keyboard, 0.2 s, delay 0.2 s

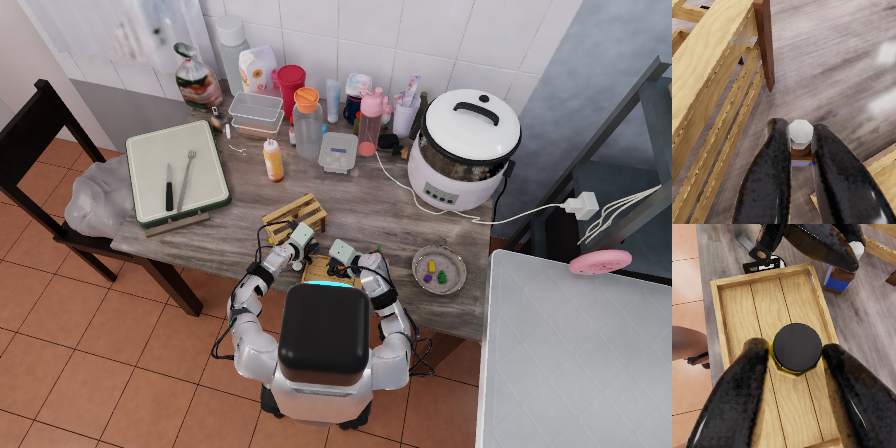R 16 1102 504, -62 71 33, 46 -1 89, 32. L -50 1135 599, 54 58 61, 75 0 -66, 13. Camera 1191, 2 86 51, 100 -2 0

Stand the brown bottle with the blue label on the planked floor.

R> x32 L> a1 r21 x13
